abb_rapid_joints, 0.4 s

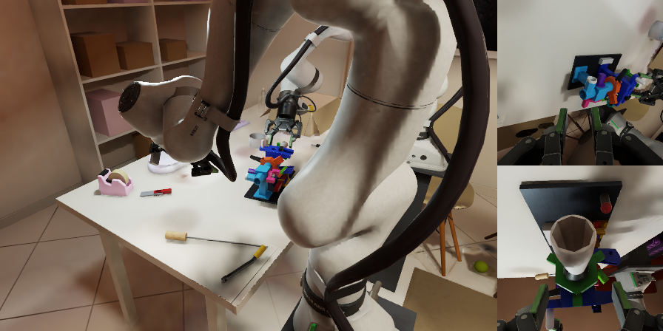R joints 13 20 22 -127 66 139 57, 410 -53 127, -20 69 -69, -97 -24 4, 71. L joints -27 -10 25 -146 -49 125 9, 422 329 213, -3 -67 -74, 43 -68 60, 26. Camera -104 936 642, 49 -73 -48, -83 -55 -1
T_ROB_R: MoveAbsJ [13.3,19.7,21.8,-126.6,66.2,139.3,57.4], vmax, fine, tool0;
T_ROB_R: g_MoveTo 70.9;
T_ROB_L: MoveAbsJ [-26.9,-9.9,25.1,-146.0,-48.8,125.1,8.7], vmax, fine, tool0;
T_ROB_L: g_MoveTo 26.4;

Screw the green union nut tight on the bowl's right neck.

T_ROB_R: MoveAbsJ [14.3,22.7,22.6,-124.9,67.8,141.6,55.6], vmax, fine, tool0;
T_ROB_R: g_MoveTo 70.2;
T_ROB_L: g_MoveTo 26.7;
